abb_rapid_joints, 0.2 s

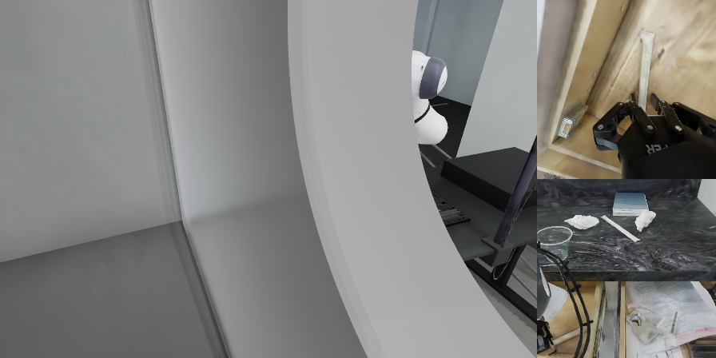R joints 37 34 -2 -134 1 167 91, 401 278 -140, -1 -2 -100, 84 54 -2, 40. Camera 842 876 685, -30 -82 -49, -94 35 0
MoveAbsJ [37.2,34.3,-1.8,-134.2,1.3,167.4,91.0], vmax, fine, tool0;
g_MoveTo 39.5;

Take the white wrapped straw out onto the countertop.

MoveAbsJ [36.9,34.2,-1.5,-135.0,2.2,169.2,90.1], vmax, fine, tool0;
g_MoveTo 39.6;
